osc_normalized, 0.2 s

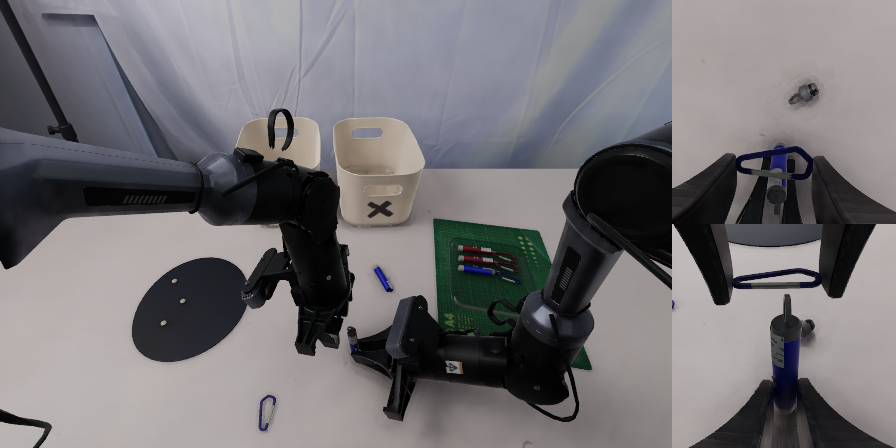R 221 -41 23, 31 81 -49, 93 -37 -1, 12. L 235 2 77, -7 -17 -98, 96 -27 -3, 44. Camera -9 1 493, 74 -1 -68, -1 -100 0

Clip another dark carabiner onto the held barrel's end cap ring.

[0.000, 0.000, 0.000, 0.000, 0.000, 0.000, 1.00, 0.003, 0.000, -0.001, 0.000, 0.000, 0.000, 1.00]
